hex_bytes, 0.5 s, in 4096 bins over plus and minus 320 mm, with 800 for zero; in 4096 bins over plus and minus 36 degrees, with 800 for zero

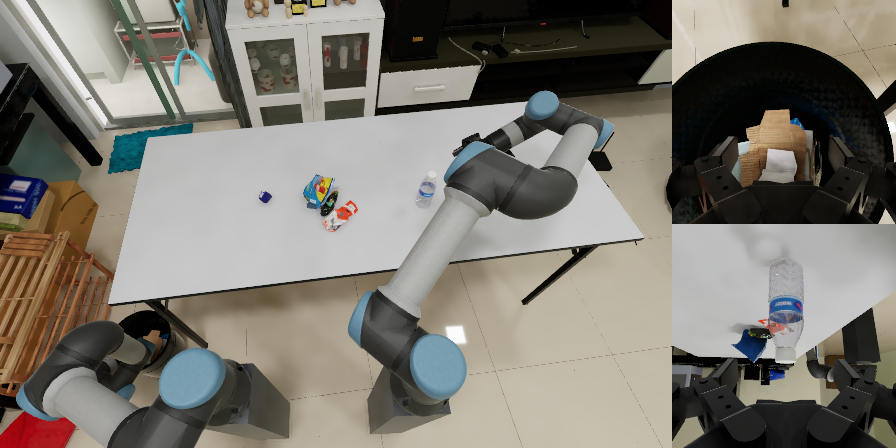R 410 866 817, -83 50 -23, 27 0 -96, 85. L -858 1506 389, 9 76 64, 99 0 -13, 80. Camera 1812, -1 83 55, 100 1 0

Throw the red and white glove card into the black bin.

8008008008008008000107FD80780180080080000A
